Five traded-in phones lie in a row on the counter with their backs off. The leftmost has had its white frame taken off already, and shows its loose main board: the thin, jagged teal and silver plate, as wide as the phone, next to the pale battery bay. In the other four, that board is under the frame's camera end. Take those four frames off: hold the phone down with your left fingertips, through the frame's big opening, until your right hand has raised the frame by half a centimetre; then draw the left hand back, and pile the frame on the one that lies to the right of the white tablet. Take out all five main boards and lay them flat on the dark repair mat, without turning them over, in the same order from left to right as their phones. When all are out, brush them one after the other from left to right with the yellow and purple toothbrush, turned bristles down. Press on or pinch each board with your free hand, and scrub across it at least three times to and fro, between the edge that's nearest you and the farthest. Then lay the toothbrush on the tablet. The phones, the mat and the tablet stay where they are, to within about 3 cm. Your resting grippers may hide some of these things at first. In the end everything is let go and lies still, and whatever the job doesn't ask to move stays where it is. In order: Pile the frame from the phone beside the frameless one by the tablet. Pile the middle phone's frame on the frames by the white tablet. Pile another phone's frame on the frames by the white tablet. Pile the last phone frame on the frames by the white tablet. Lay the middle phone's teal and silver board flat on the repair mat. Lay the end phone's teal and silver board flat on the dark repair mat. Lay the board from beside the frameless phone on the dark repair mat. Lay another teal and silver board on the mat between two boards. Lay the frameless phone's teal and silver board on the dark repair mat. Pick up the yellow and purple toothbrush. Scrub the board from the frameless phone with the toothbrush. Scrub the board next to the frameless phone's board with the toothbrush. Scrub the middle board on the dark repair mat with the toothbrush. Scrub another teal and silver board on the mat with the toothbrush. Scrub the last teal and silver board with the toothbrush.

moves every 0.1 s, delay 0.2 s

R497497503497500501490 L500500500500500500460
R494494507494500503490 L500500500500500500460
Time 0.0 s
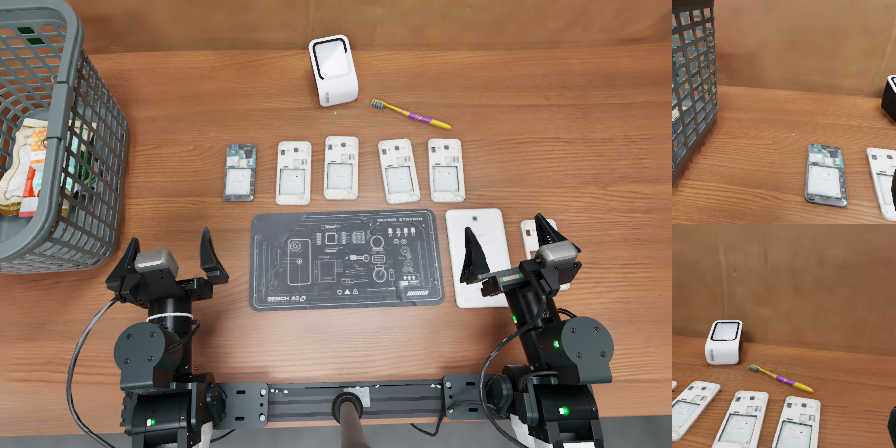C571 R561641299479499598598501521103 L439647296486508599599497514103

R485484517485501506494 L502496502497501499460
R480465524482503510500 L504493504493502498460
R469459538479507511500 L510480510485505496460
R462466548476511511500 L515467514479508494467
R453481552478513508500 L521458526471511490482
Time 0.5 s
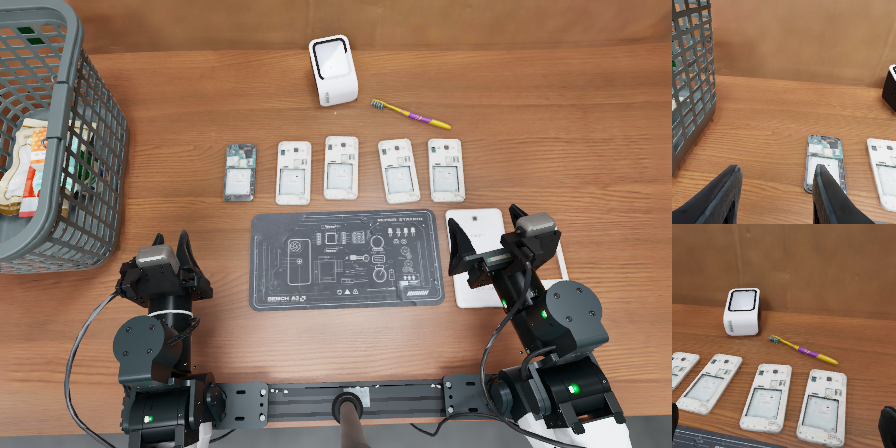C571 R551640305473525593596510525094 L440648297487519597599496514019

R449487552483514506500 L526456536467513488500
R445498545488514503500 L531464551464514485500
R441502541492513501500 L534473560464513484500
R439510534494512499500 L536493566463511483500
R438516530496512498500 L538507569463509483500
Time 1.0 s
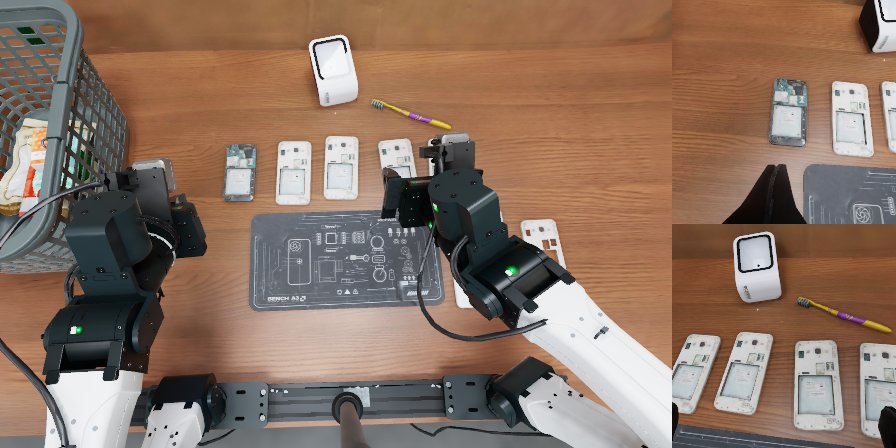C571 R525645323481556581598514513094 L448637311506571570599487505000

R438522522499511497500 L538526564463507483500
R439527516501510497500 L538537560464505483500
R440531510502509496500 L538551547465503485500
R441534508503508496500 L537559540467501486500
R448535507504508497500 L535560527471500489500
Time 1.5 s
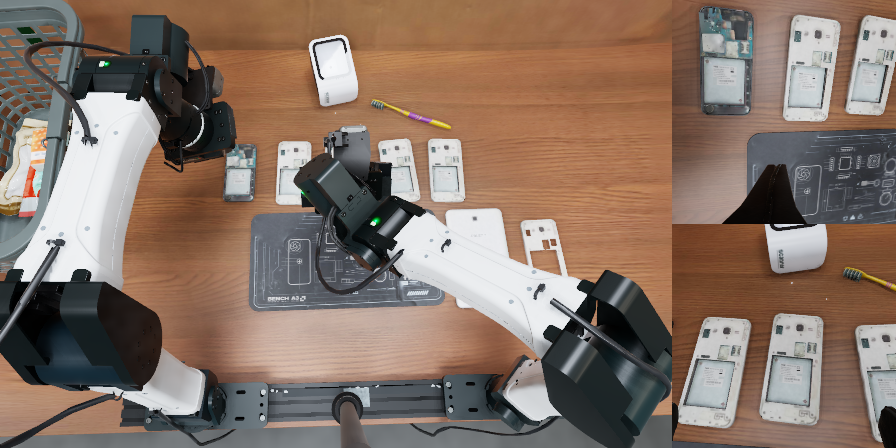C571 R498662328493566575600503508094 L461652336525596515596473510000

R457536506504507498500 L533559520475499491500
R472532506505507500500 L528549509481499494500
R483529506505506502500 L524541503486498496500
R489518507505505503500 L518527499491498497500
R492510507505504503500 L513518499494498498500
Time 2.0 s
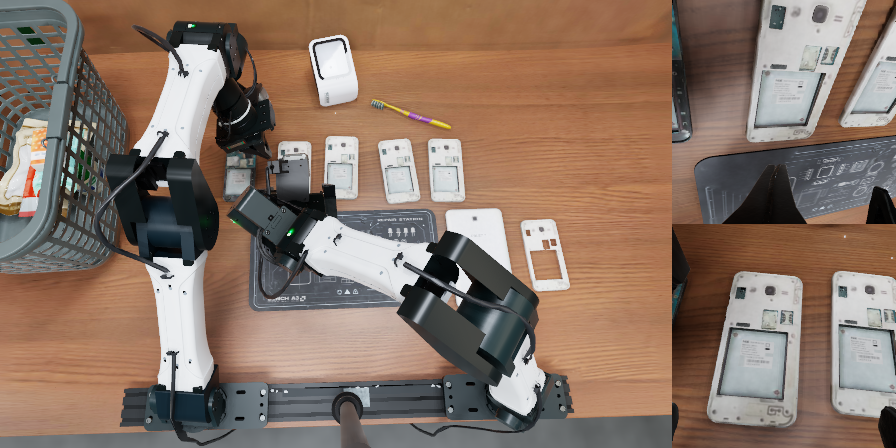C571 R483682328500566575600495504094 L472677342533592479594471520000

R494502506504503503500 L509509500496499498500
R494498505504503503500 L506505500497499498500
R495498504503503502500 L505504500
R495497504503503502500 L505504500
R495498504503502502500 L505504500
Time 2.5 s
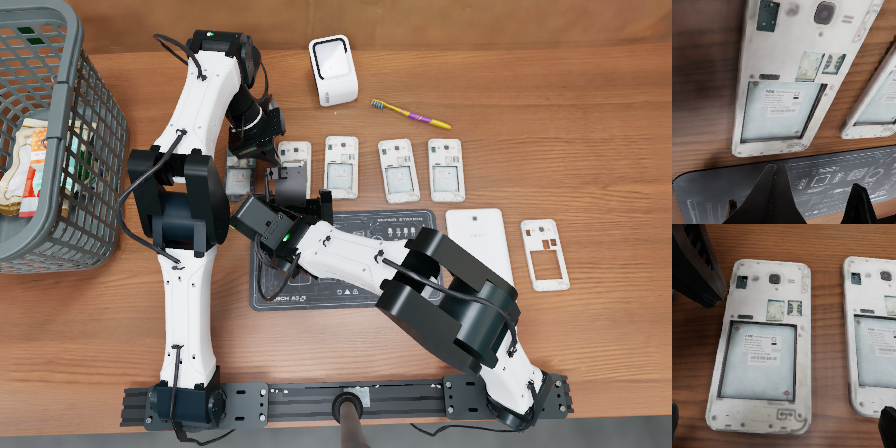C571 R482685328500565576600496503094 L474680342533591475593472522000

R495497505503502502500 L505505500
R495497504503502502500 L504505500
R496498504503502502500 L504505499
R495498504503502502500 L504505499
R496498504503502501500 L505505499
R496498504503502501500 L504505499
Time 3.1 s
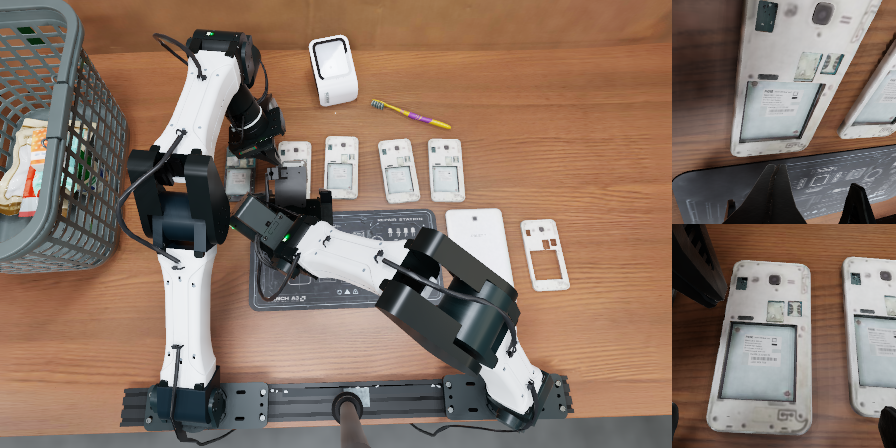C571 R482685328500565576600497503094 L474680342533591476593472523000

R496498504503502501500 L505505499
R496498504503502501500 L504505499
R496498504503502501500 L504505499
R496498504503502501500 L505505499
R495497504502502502500 L505505499
R495496504502501502500 L504505499
R496495503 L504505499
R497497502 L504505499
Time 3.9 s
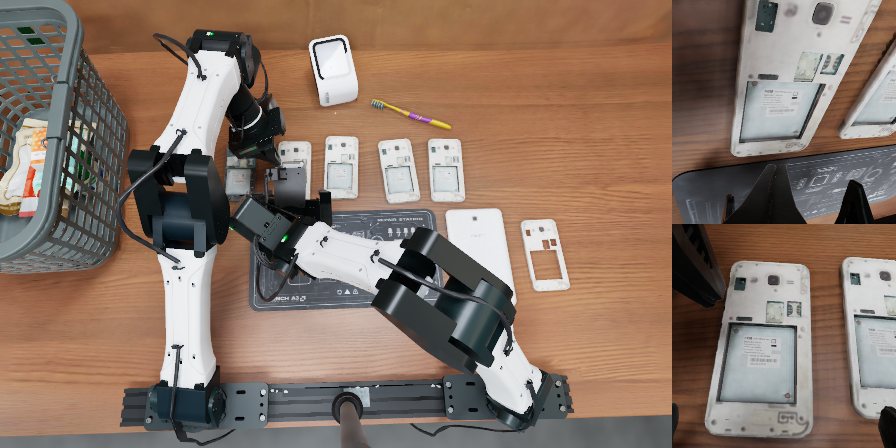C571 R482685329501564577600497501094 L474680342533591476593472523000

R498497502 L504505499
R497497501 L504505499
R498497501 L504505499
R498497501 L504505499
R498497501 L504505499
R498497501 L504505500
R498497501 L503503500
R498498501 L503501500
R498497501 L503500500
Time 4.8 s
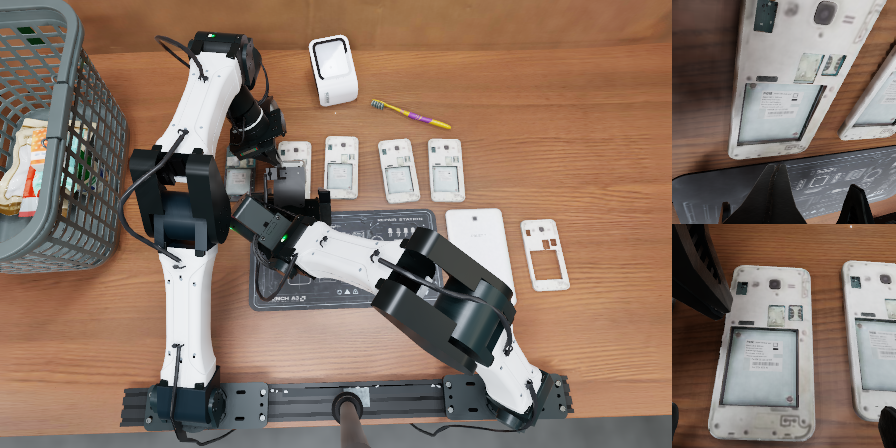C571 R481685329501564577600497501094 L474681341534590474593471523000

R498498501 L502500500
R497502502 L504504499
R496506502 L505508498500501500500
R496512503 L507513496499502500500
R496516502500501500500 L507516494498502500500
R496517502 L507518494498503500500
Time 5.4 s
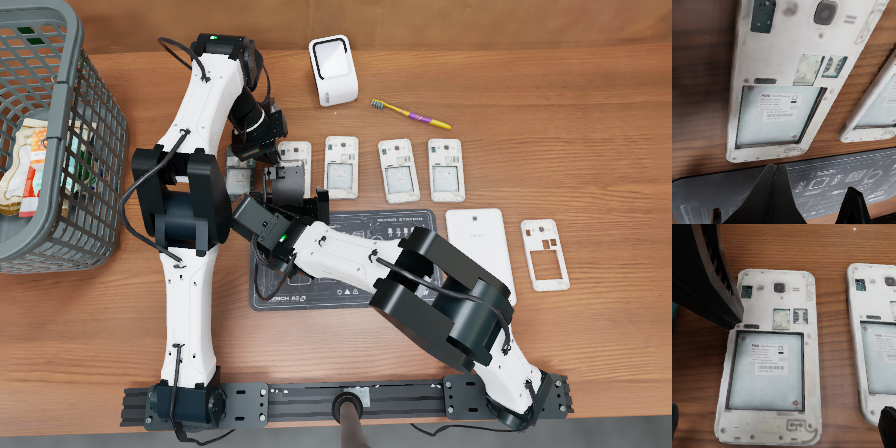C571 R480686330500563578600498501094 L475683341534590473593471523000

R496516502 L507520493497503501500
R497514502 L506522493497503501500
R498513502 L506524493497503501500
R499511501 L503524493497502501500
R499510501 L501522494
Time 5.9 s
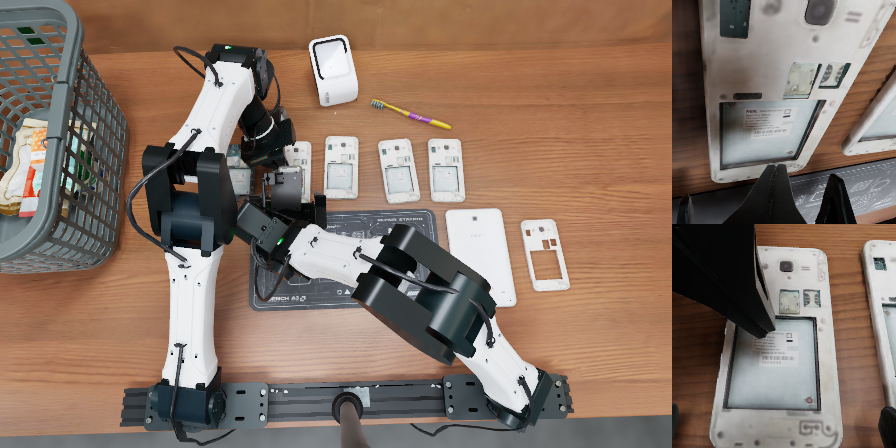C571 R479693330501563578600498500094 L478688339533590471594472521000

R500506501 L500519495
R500504500 L500517495
R500503500 L500514496
R500503500 L500511496
R500503500 L499509497
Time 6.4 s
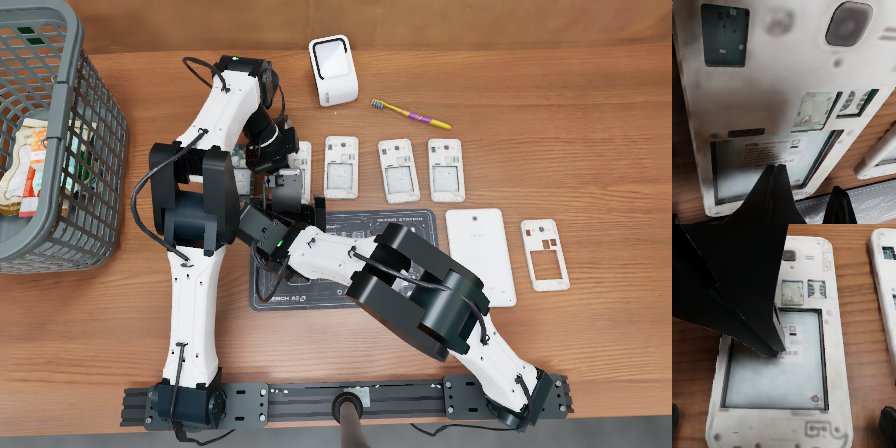C571 R479695330501563578600498500094 L479693339533590470594472520000

R500503500 L499508497
R500503500 L499508497
R500503500 L499508497
R500502500 L499508497
R501502499 L499508497
R501503499 L499508497
R501503499 L499507497
R501502499 L499506497
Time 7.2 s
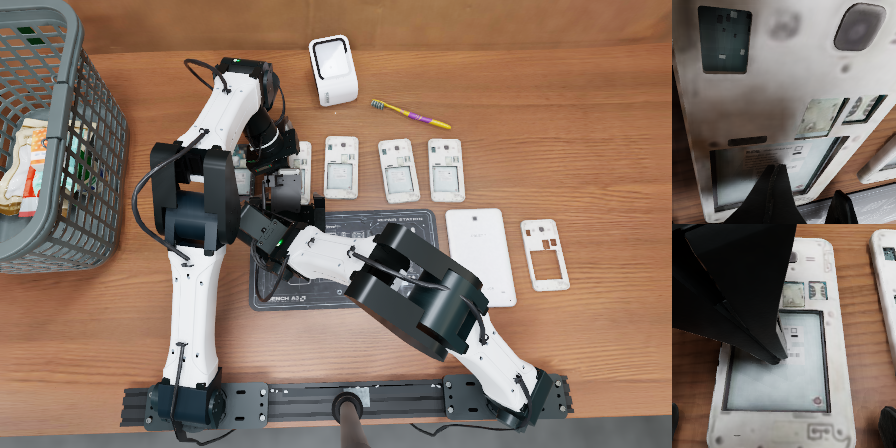C571 R479695331501562578600499500094 L479694339533589470594472520000

R501502499 L499506497
R501502499 L499506497
R501502499 L499506497
R501502499 L499506497
R501502499 L499506497
R501502499 L499506497
R501502499 L499506497
R501502499 L499506497
R501502499 L499506497
R501502499 L499506497
R501502499 L499506497
R501502499 L499506497
R501502499 L499506497
R501502499 L499506497
R501503499499500499468 L499506497
R501505499499500499468 L499506497
R501504500499500499484 L499506497
R501504499499500499493 L499506497
R501504499499500499493 L499506497
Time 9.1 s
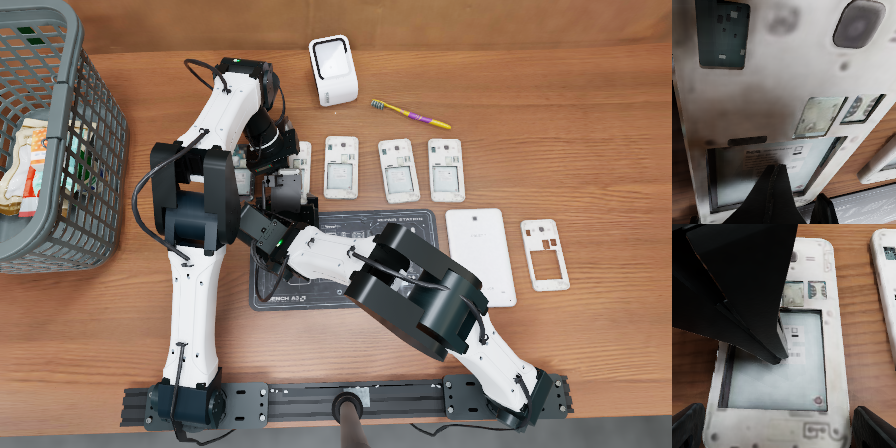C571 R479695331501562578600499500069 L479694339533589470594472520000

R501504500499500499493 L499506497
R501504500 L499506497
R501504499 L499506497
R501504499 L499506497
R501504499 L499506497
R501504500 L499506497
R501504499 L499506497
R501504499 L499506497
R501504500 L499506497
R501504500 L499506497
R501504499 L499506497
R501504500 L499506497
R501504499 L499506497
R501504499 L499506497
R501504500 L499506497
R501504500 L499506497
R501504500 L499506497
R501504500 L499506497
R501504499 L499506497
R500504499 L499506497
R494485503501500503490 L499506497
R488465507503500506490 L499506497
R491467506503500505490 L499506497
R492470505503500505490 L499506497
R495475504503500504490 L499506497
R497480503502500504490 L499506497
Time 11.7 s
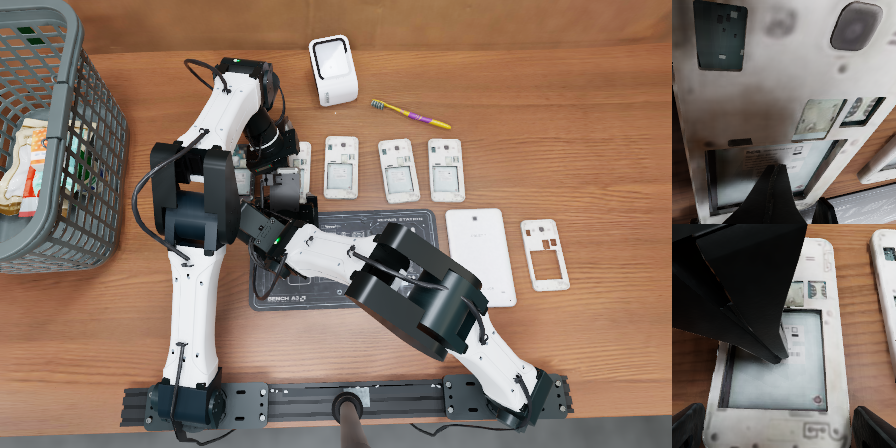C571 R479694330502564577600497500069 L479694339533589470594472520000

R499485502502500503490 L499506497
R501490500501500502490 L499506497
R501490500 L499506497
R501490500 L499506497
R501490500 L499506497
R501490500 L499506497
R501490500 L499506497
R501490501 L499506497
R499490501 L499506497
R498491502 L499506497
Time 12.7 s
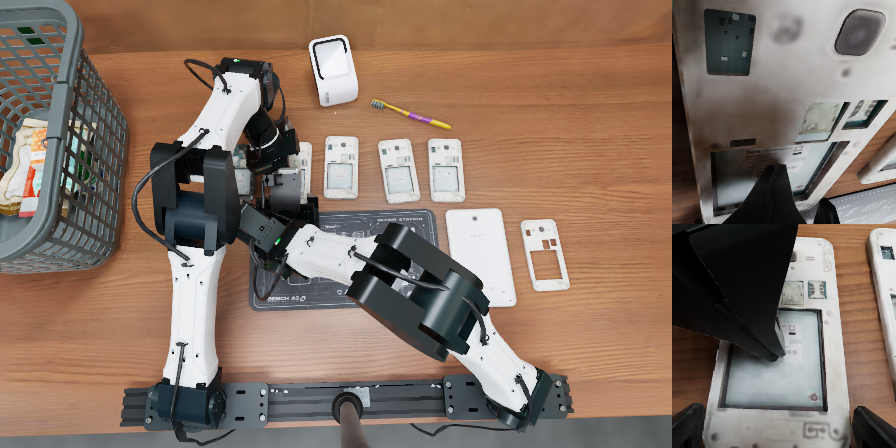C571 R479694330502564577600497500069 L479694339533589470594472520000

R498491502 L499506497
R498491502 L499506497
R498491502 L499506497
R498491502 L499506497
R498491502 L499506497
R498492502 L499506497
R499494501 L499506497
R499495501 L499506497
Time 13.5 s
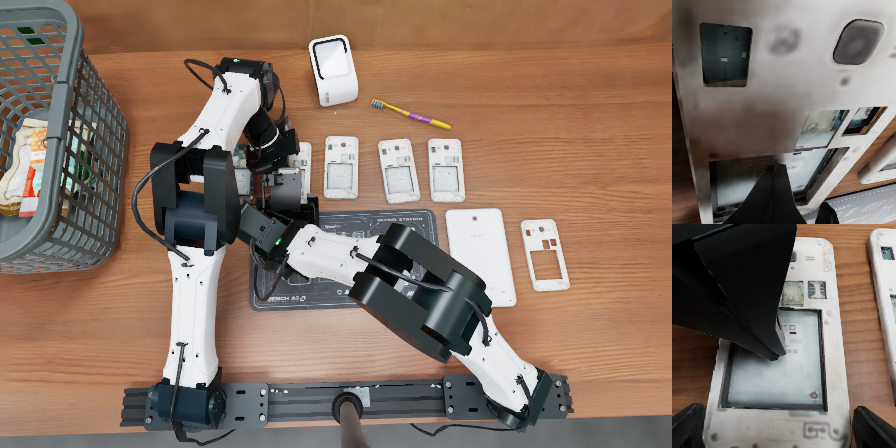C571 R479693330501564577600498501069 L479694339533589470594472520000

R500495502 L499506497
R500495502 L499506497
R499495502 L499506497
R499495501 L499506497
R499496501 L499506497
R500496502 L499506497
R500495502 L499506497
R500496502 L499506497
R499496502 L499506497
R499492502 L499506497
R499489503 L499506497
R499488503 L499506497
R498487504 L499506497
R498489504 L499506497
R497491503 L499506497
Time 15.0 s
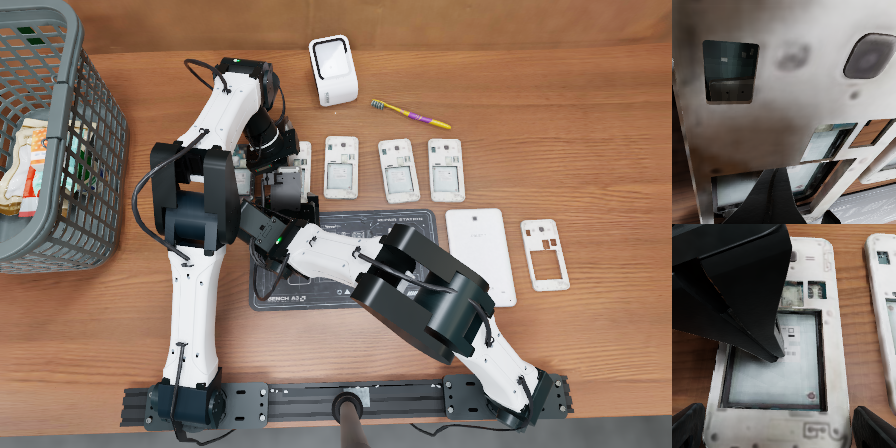C571 R479692330501564576600497501069 L479694339533589470594472520000

R497492503 L499506497
R497493504 L499506497
R497493504 L499493503501501500500
R497492504 L498480509503501500500
R497492504 L493462513507501500500
R497493504 L487446516511501499500
R497493504 L477441516514501499500
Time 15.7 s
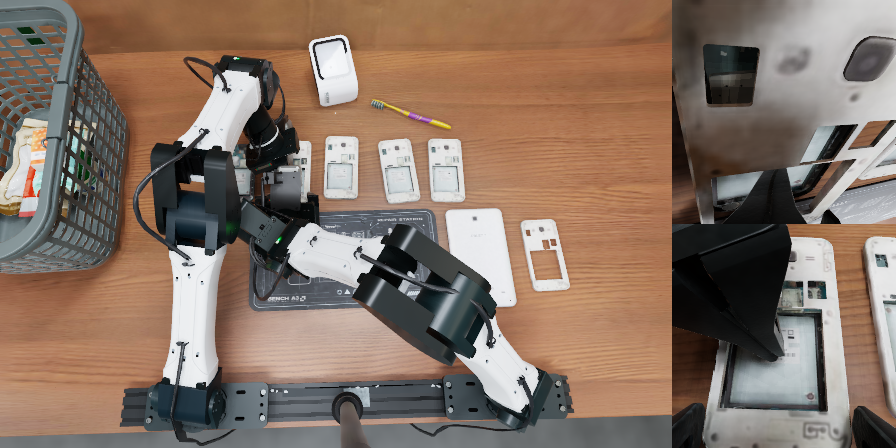C571 R479692330501565576600498501069 L479691339533590470594472520000

R497492504 L467435519517500498500
R496475506504501503490 L463435520519500498500
R495459509505501505490 L465440518518501499500
R507449509505501505490 L475463510512502500500
R520447508505500504490 L483484504506502500500
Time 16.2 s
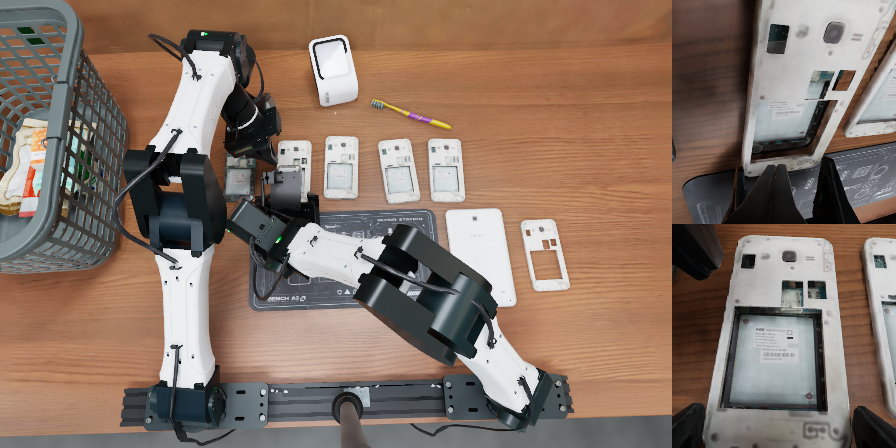C571 R479689330501564577600498501069 L470677343535591479593469518000

R547461502503500501490 L489490501504501500500
R567478499 L491489501504501500500
R579495494500499496490 L492487501504500500500
R581504490499497495490 L492485504505500500500
R581508487498496494490 L492484504505500500500
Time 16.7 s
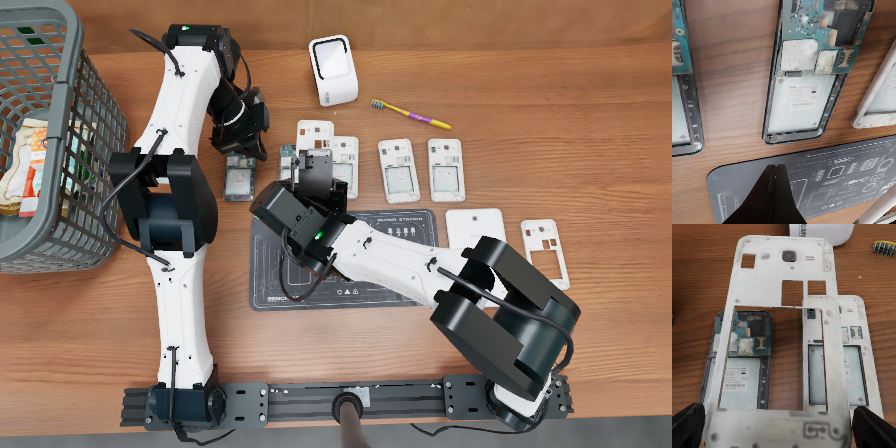C571 R498673329498560580600505499069 L468677343535591479593468516000

R580509486497495494490 L492483504505500500500
R578508486497495495490 L492483505505500500500
R576508485497494495490 L492483505506499500500
R573505485497493495490 L492484506506499500500
R571502486498492496490 L492483504505499500500
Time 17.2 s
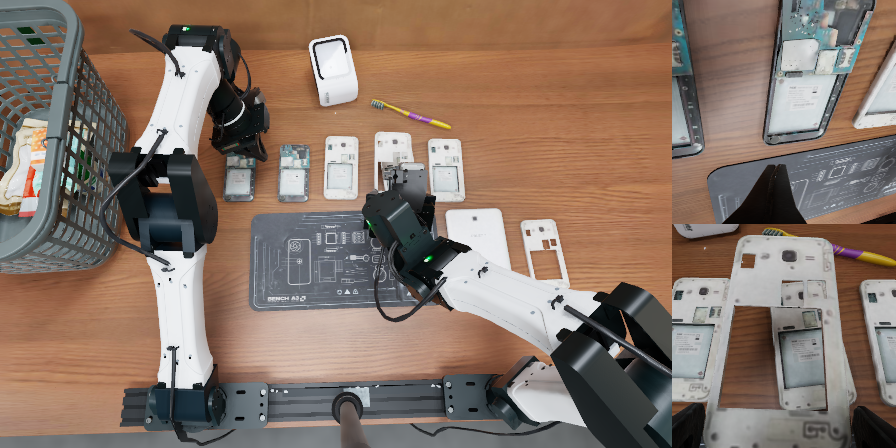C571 R535675322500562579600502498069 L468677343535591479594468516000

R568498487499491497490 L492482504505499500500
R566498487499489498490 L492482504505499500500
R562500482498488498490 L492483505505499500500
R559502475498486498490 L492483505505499500500
R551501466499485499490 L492483505506499500500
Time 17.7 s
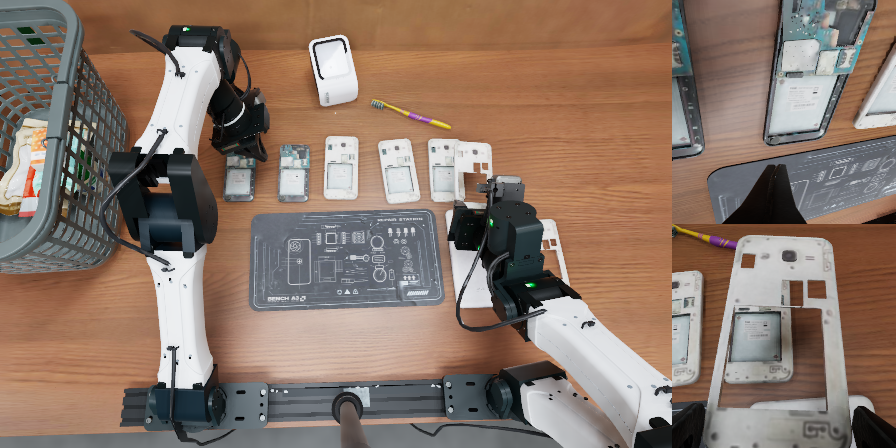C571 R571673316504562578600501494069 L468677343535591479594468516000

R545499460500484500490 L492483506506499500500
R535498455502484500490 L492482504505499500500
R529496454505483499490 L492482504505499500500
R520500465508483497490 L492482505505499500500
R516504477510483495490 L492482505505499500500
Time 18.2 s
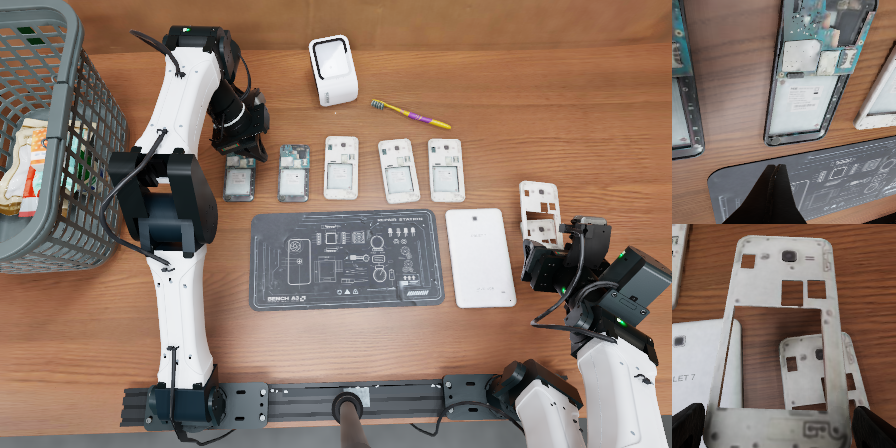C571 R596677294501569572599506492069 L468677343535591479594468516000

R508513492509484495490 L492482506506499500500
R502522499507487495490 L492482506506499500500
R497520503506491497490 L492482506506499500500
R492519500503495502490 L492482505505499500500
R494510500502497503490 L492482505505499500500
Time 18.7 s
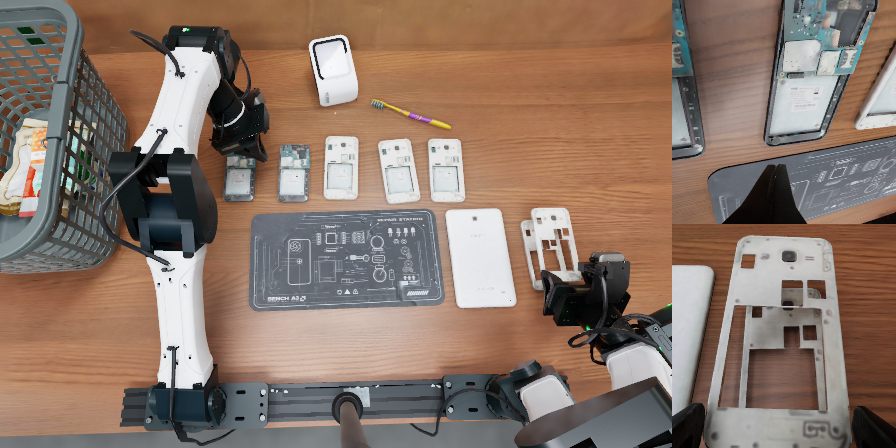C571 R602684288497564577600500505069 L468677343535591479594468516000

R496505500501498503490 L492482506506499500500
R497502500502498503490 L492482506506499500500
R498502500502499503490 L492482506506499500500
R497502501502499503490 L493482505505499500500
R497501501501499503490 L493482505505499500500
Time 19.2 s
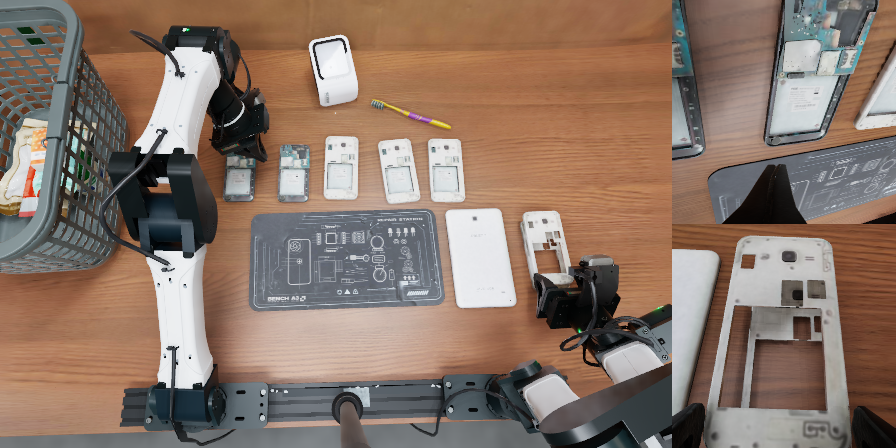C571 R601686288495564577600500506069 L468677343535591479594468516000

R497502500501499504490 L493482506506499500500
R497501501501499503490 L493482506506499500500
R497501501501499503490 L493482505506499500500
R497501501501499503490 L492482505505499500500
R497501501501499503490 L492482504505499500500
R497501501501499503490 L493482505506499500500
R497501501501499503490 L493482506506499500500
R498501500 L493481504505499500500
L492481504505499500500
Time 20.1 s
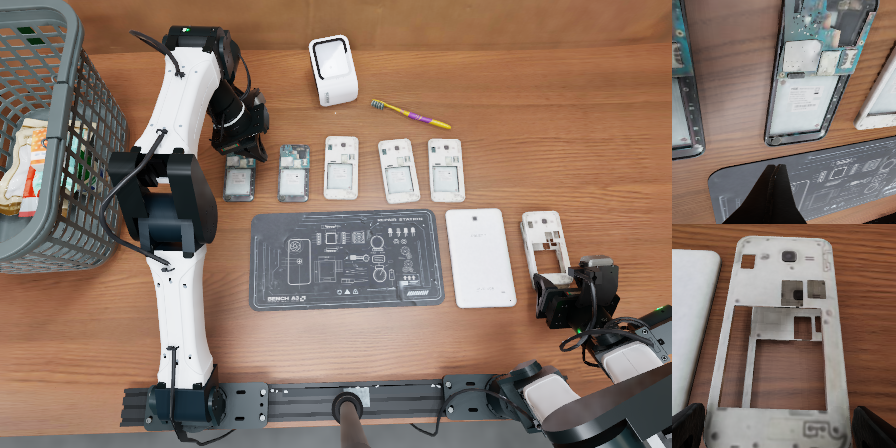C571 R601686288494563577600501507069 L468677343535591479594468516000

L493481505506499500500
L493482506506499500500
L492481505505499500500
L492481505505499500500
L493481506506499500500
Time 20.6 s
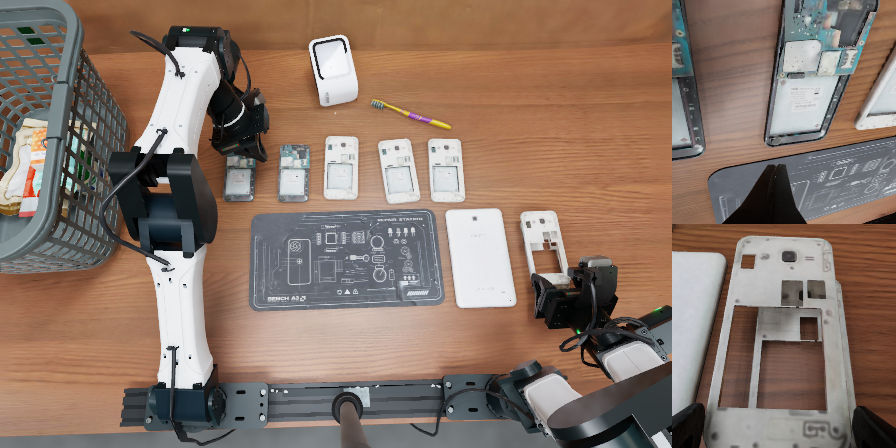C571 R600686288493562578600502507069 L468677343535591479594468516000

L493482506506499500500
L493482506506499500500
L493482505505499500500
L493481505505499500500
L493482506506499500500
R503502499 L493482506506499500500
R506504498 L493481506506499500500
R509507497 L492481505505499500500
R512506498 L492481505505499500500
R512506500502498497490 L493481506506499500500
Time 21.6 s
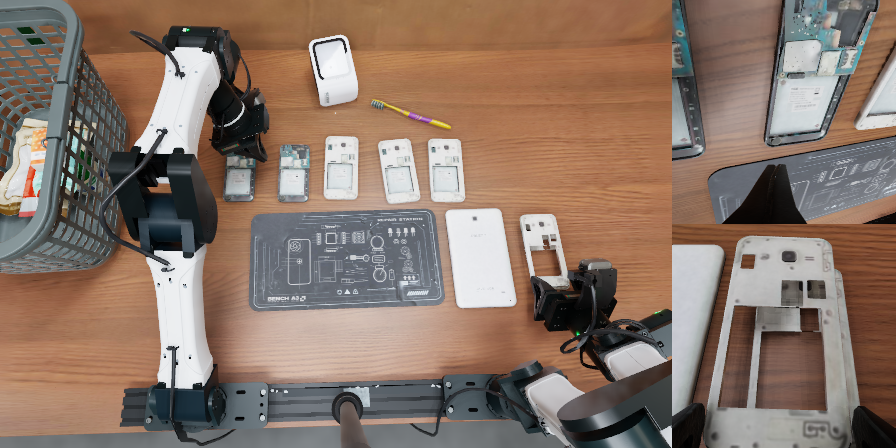C571 R600689286492563577600505506069 L468677343535591479594468516000

R512505502502498496490 L493481506506499500500
R509504503502498496490 L493482506506499500500
R507503503501499497490 L493482506506499500500
R506501503 L492481505505499500500
R505500502 L492481505505499500500
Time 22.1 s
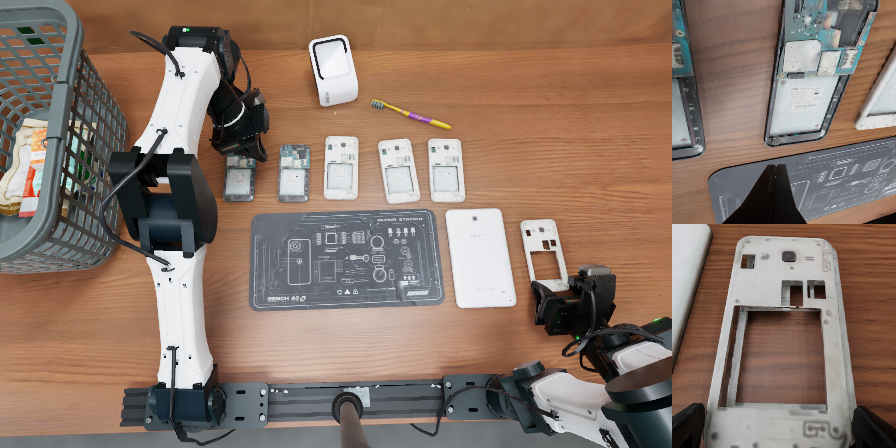C571 R603692286492563578600504507069 L467677343535591479594468516000

R504500501 L493481506506499500500
R504500501 L493481506506499500500
R504500501 L493482506506499500500
R504500501 L493482506506499500500
R504500501 L492481505505499500500
R504500501 L493481505505499500500
R504500501 L493482506506499500500
R504500501 L493482506506499500500
R503500501 L493481506506499500500
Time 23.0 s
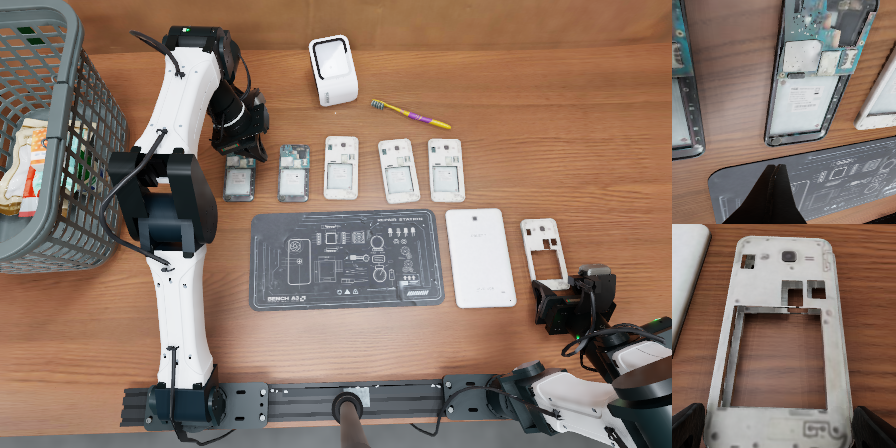C571 R603693286492562578600503507069 L467677343535591479594468516000

R503500500 L492481505505499500500
R503500500 L493481505505499500500
R503500500 L493482506506499500500
R503500500 L493482506506499500500
R502500500 L493481506506499500500
R502500500 L493481505505499500500
R502500500 L493481505505499500500
R502500500 L493482506506499500500
R502500500 L493481506506499500500
L493482506506499500500
L492481505506499500500
L492481505505499500500
L493481504505499500500
L493481506506499500500
R500500500500500500524 L493482506506499500500
R500499501500500500524 L493482506506499500500
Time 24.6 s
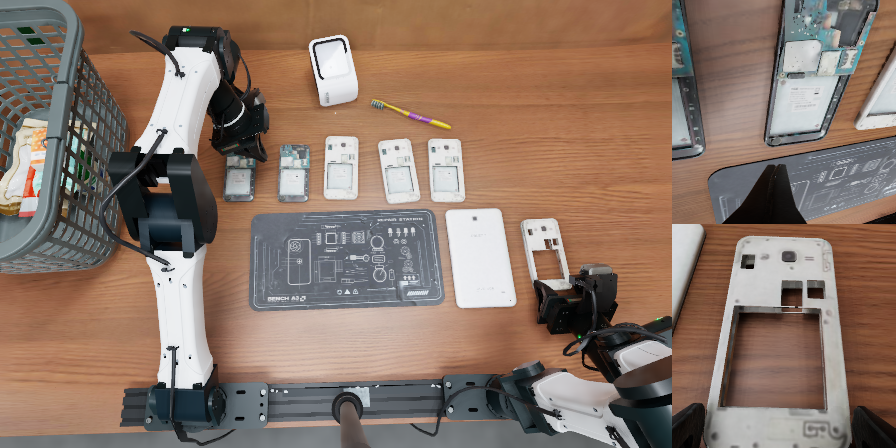C571 R604693286493563578600503507069 L467677343535591479594468516000

R500499501501500500516 L493481505505499500500
L493481505505499500500
L493482506506499500500
L493482506506499500500
L493481506506499500500
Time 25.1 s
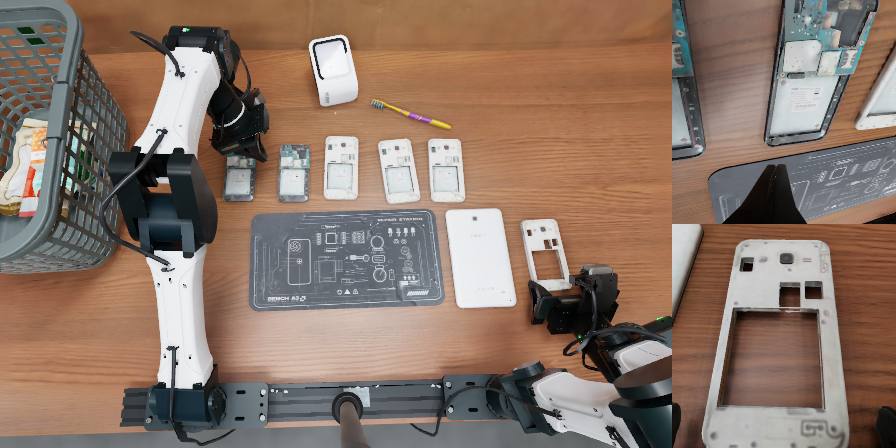C571 R604693286493563577600502507092 L467677343535591479594468516000

L493481505505499500500
R505487504502500498500 L493481505505499500500
R512475507503499495500 L493481506506499500500
R509461510503500495500 L493482506506499500500
R503454511502500495500 L493482506506499500500
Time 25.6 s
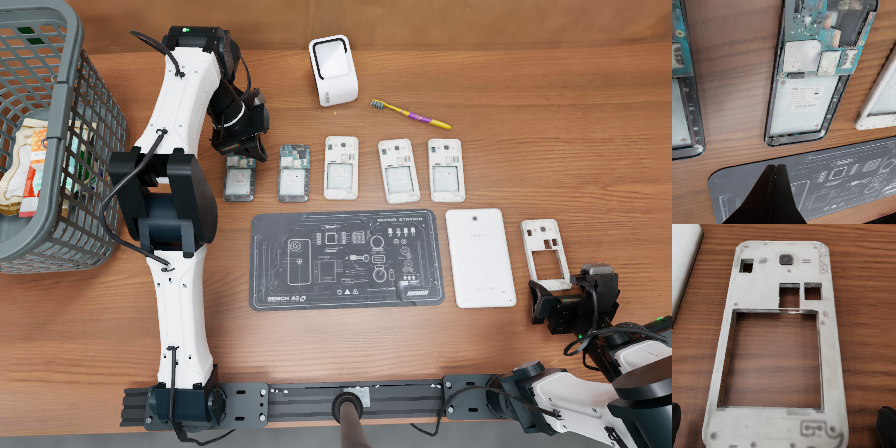C571 R605691286494563578600502507092 L467677343535591479594468516000

R484462518499500498500 L494482504507502501500
R471472526495501500500 L495482503509505502500
R456489534489505504500 L499483499514513506500
R449502538485510507500 L504480497519520508500
R450511538481515507500 L509477493524529512500
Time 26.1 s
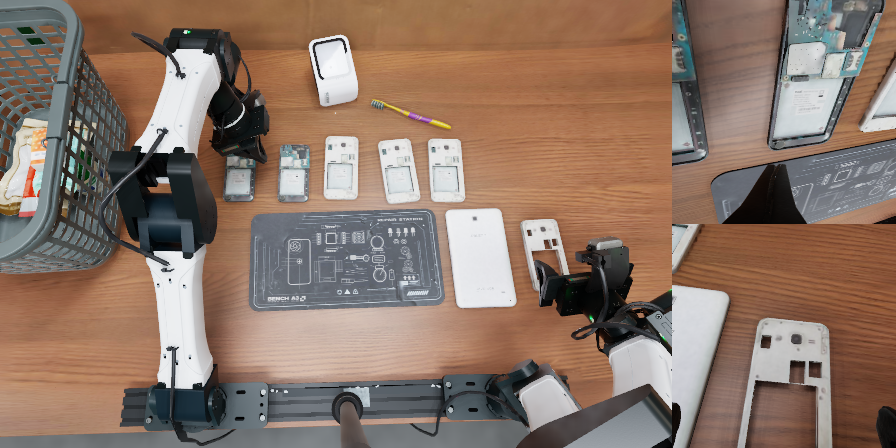C571 R598676295492562578599495515092 L467679343533592479594469513000

R455515537479519505500 L513476492527536514500
R462508543481520500500 L511479490529540517500
R465501548484520497500 L508482490529542519500
R464497550486518496500 L505483490529542520500
R461497551487516496500 L504483491529542521500
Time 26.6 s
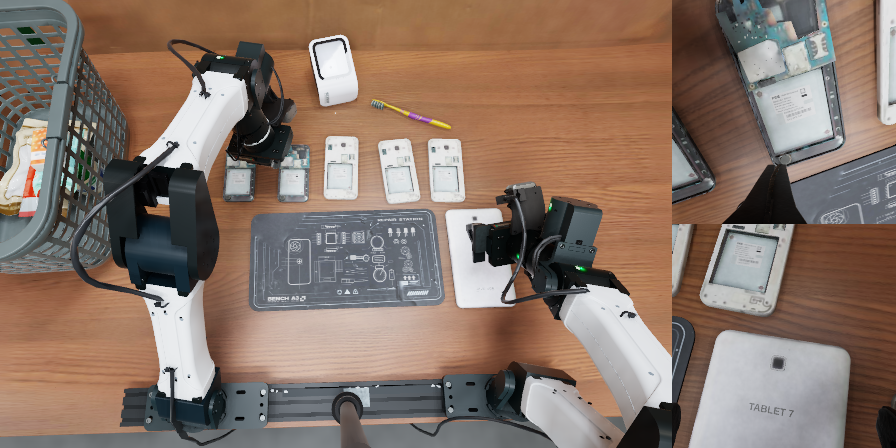C571 R568679314487581557599504516092 L474679339514599502592488463000

R457496552489514496500 L504482491528542521500
R454496553490512496500 L505482492528542521500
R452496553490511496500 L506483492528542522500
R450496553490510496500 L507484491528542522500
R447496552492508497500 L508484491527541522500
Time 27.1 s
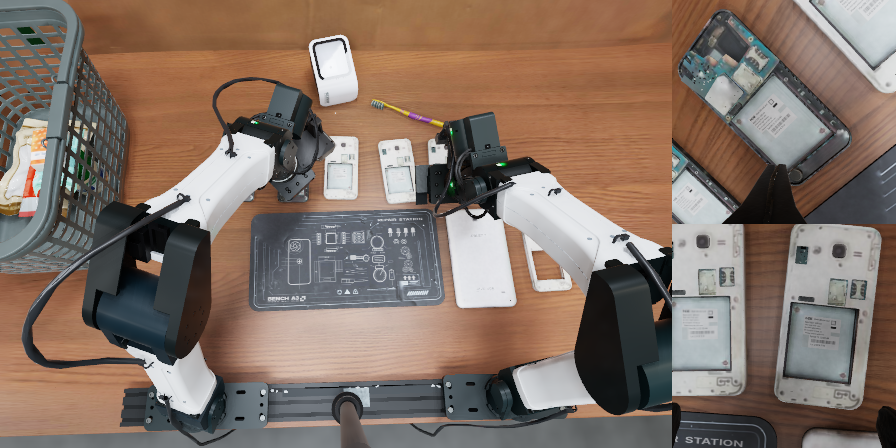C571 R547679335495592538600503506092 L481680335504593536559527424000

R444497550493507497500 L508485491526539522500
R440499543495506498500 L510487494522534520500
R436501539497505498500 L513490496519530518500
R438507528499504498500 L521496505515523514500
R442513521502504498500 L528501511512517510500
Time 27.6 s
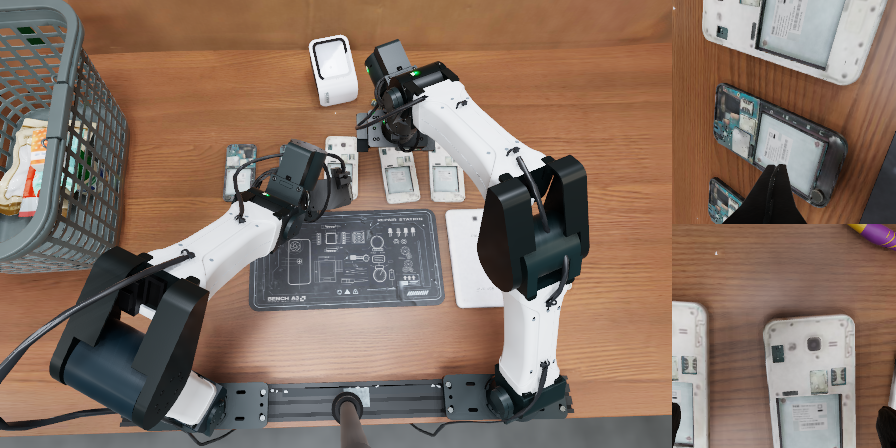C571 R522678354499597523600501501092 L487681331509579561511560421000

R459521512502504498500 L530507516508510507500
R473528508503504498500 L528514517503504505500
R489525504502503497500 L523502520504501502500
R496518503501503496500 L519491522506499499500
R500510503502502496500 L511485517506499498500
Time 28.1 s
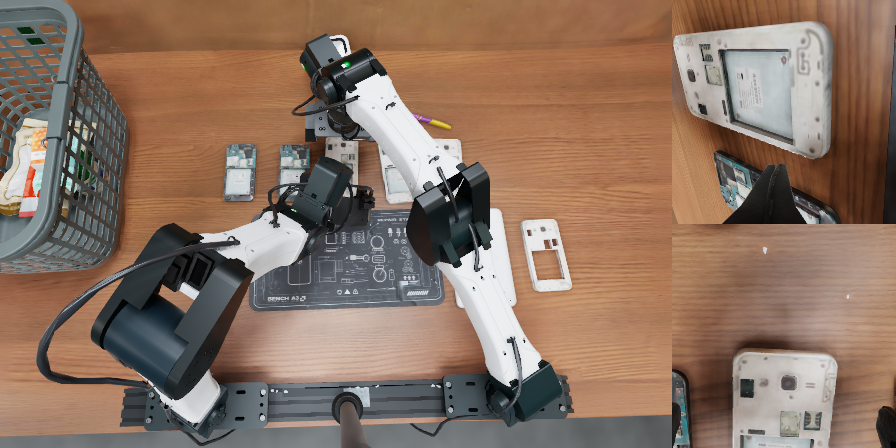C571 R503686359498597523600502500092 L498689333512577563491564424000

R501507502502501496500 L507485514505499498500
R502506500501501496500 L505485512505499498500
R503507497500501495500 L505485512505499498500
R503507497500501495500 L504486511505499498500
R503507497500500495500 L504486511504499498500
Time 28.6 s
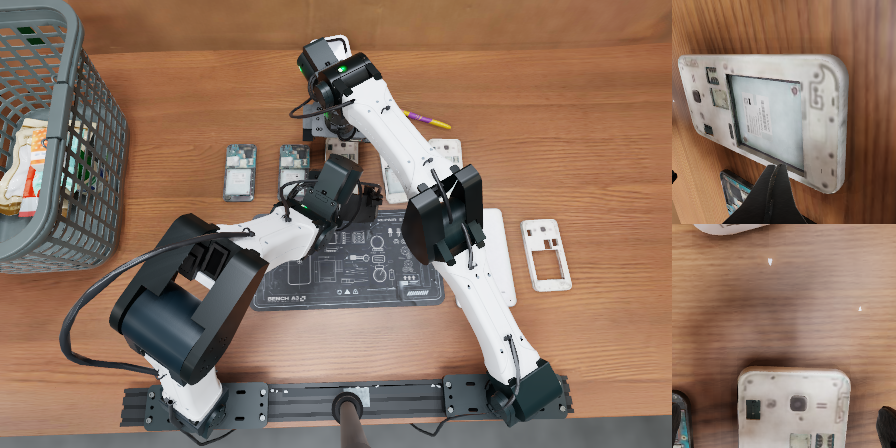C571 R502687361498597525600503498092 L500689335512576564491565425000

R503507497500500496500 L504487510504499499500
R503507497500500496500 L504487510504499499500
R503507496499500495500 L504487510504499499500
R503503497500500496500 L504487510504499499500
R501502499501500496500 L504487510504499498500
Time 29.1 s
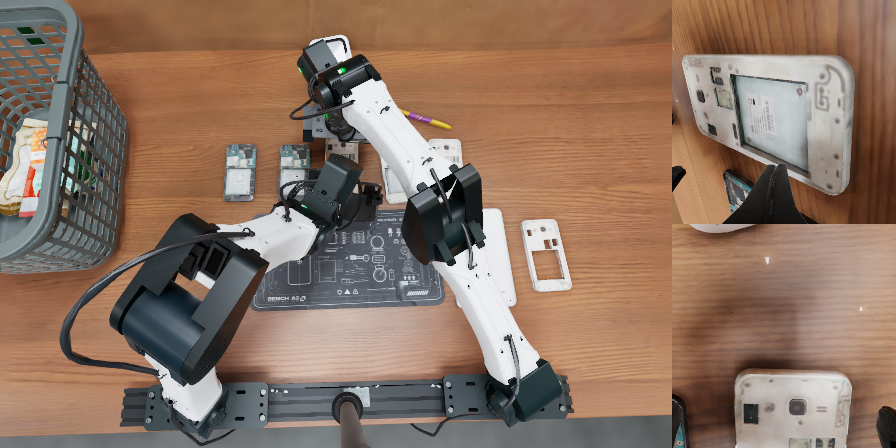C571 R503688361498597525600502498092 L500689335512575565492566425000

R501504499501500496500 L504487510504499498500
R502504498500500496500 L505487510504499498500
R502504498500500496500 L505487510504499498500
R502504498501500496500 L504487510504499498500
R502506498500500496500 L505486510504499498500
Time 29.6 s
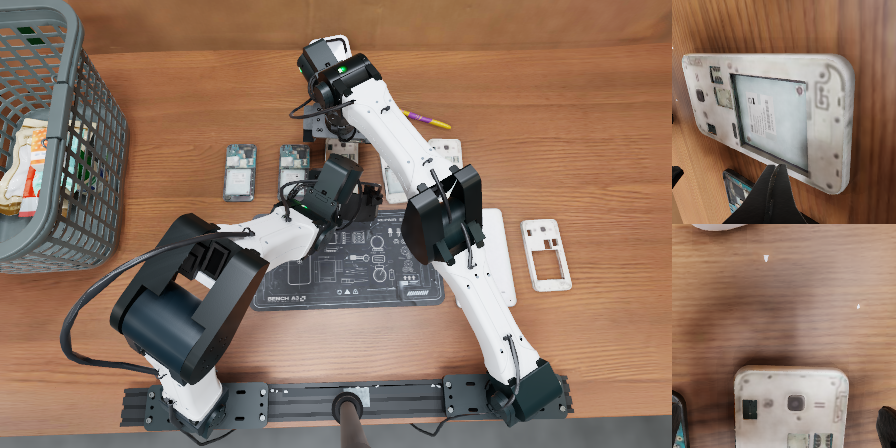C571 R503687361498597525600502498092 L499689335511575565492566425000

R502507497500500496500 L505486510504499498500
R502504497500500496500 L505486510504499498500
R502505497500500496500 L504486510504499498500
R502504497500500496500 L505486510504499498500
R502504497500500496500 L504488508503499499500
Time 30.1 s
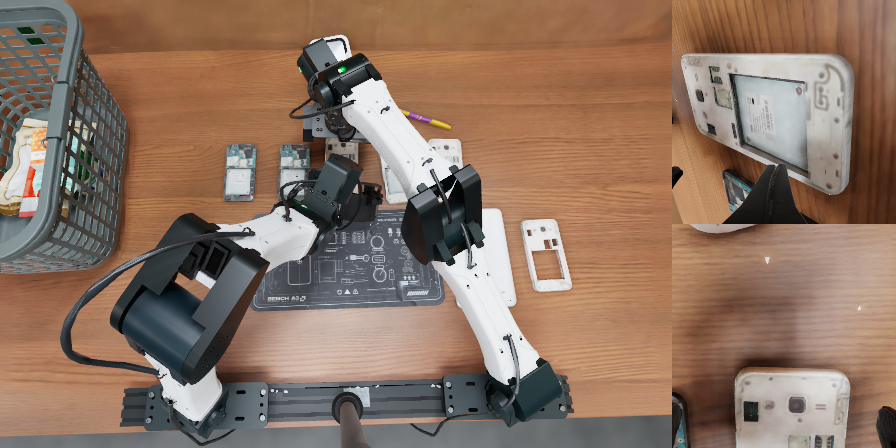C571 R503688361498597525600502498092 L500688335512575565492566425000

R502504497500500496500 L503489507503499499500
R502504497500500496500 L503490507503499499500
R502504497500500496500 L502491506
R502504498500500496500 L502491506
R501504498 L503491506
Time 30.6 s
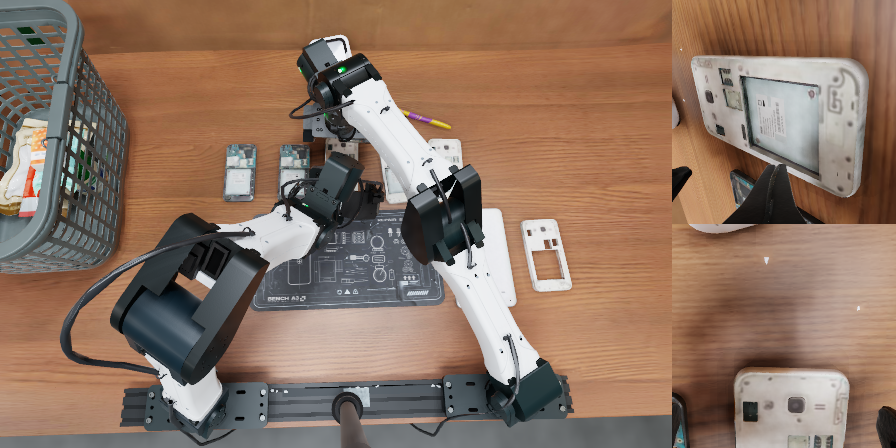C571 R503688361499597525600501498092 L500688336511574566492567426000

R501504500 L503491506
R501502501 L503491506
R501502501 L503491506
R500502501 L503491506
R500502501 L502492505
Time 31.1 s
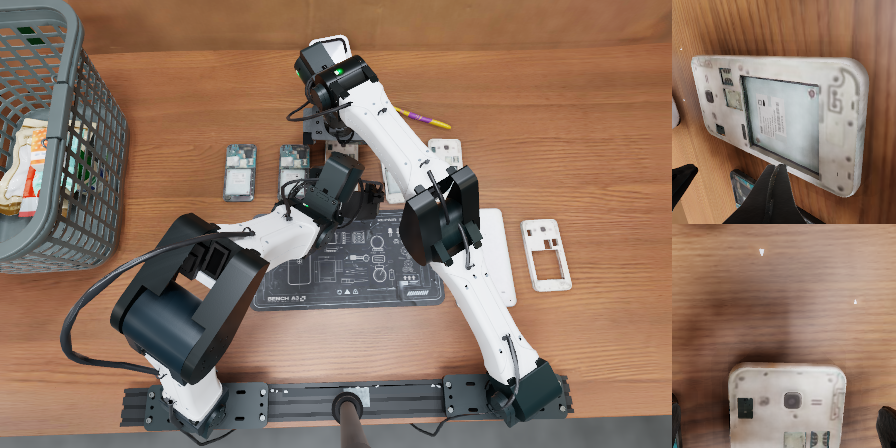C571 R503688360501597525600499498092 L500687336511574566492567426000

R500502501 L501494503
R500502501 L500496502
L500496501
R501505500 L502500503
R502509500 L504503505
R504513497499501500500 L507508507500501499500
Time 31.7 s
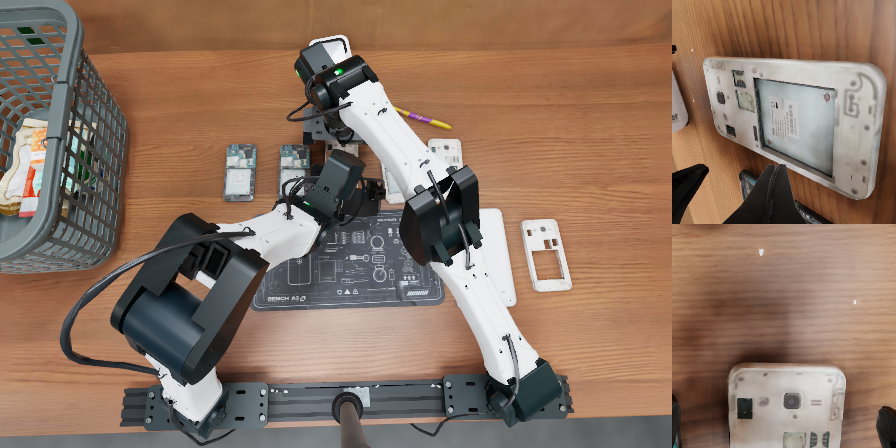C571 R503689361501597526600499498092 L501686337511573567492568427000

R505506497 L508512507
R504497500 L508514507
R504498500 L509514507
R504500499 L507514505
R504502498 L505513504
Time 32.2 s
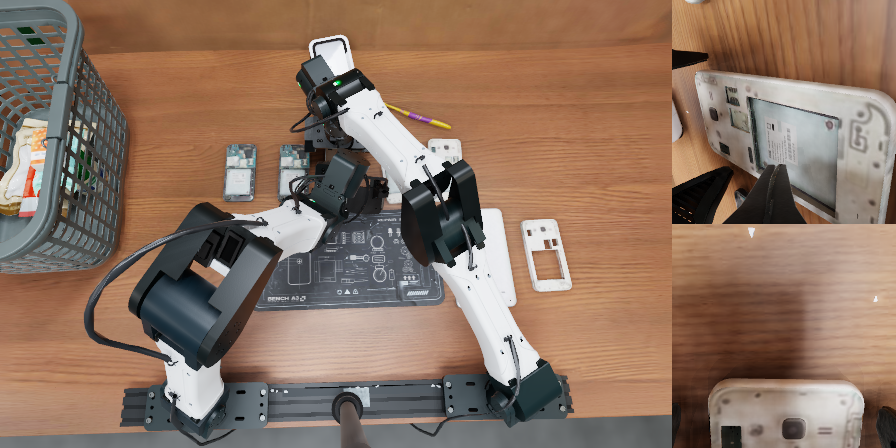C571 R503696360502597525600499498092 L503691340512573567492568427000

R504502498 L503511502
R504501498 L502510502
R504501498 L501507500
R504501498 L500507499
R504501498 L499507497
